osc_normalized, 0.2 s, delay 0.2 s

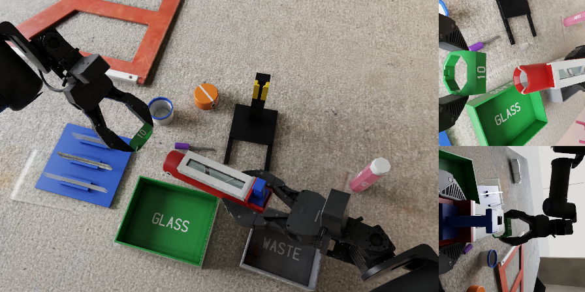R 346 14 136, 21 94 -28, 97 -24 -7, 52. L 425 246 93, -20 -63 -75, -94 34 -4, 62. Camera 157 -5 761, 40 10 -91, 25 -97 0

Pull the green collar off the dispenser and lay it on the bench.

[0.002, -0.001, 0.002, 0.000, 0.000, 0.000, 0.30, 0.140, 0.203, -0.054, 0.365, -0.208, -0.102, 0.12]
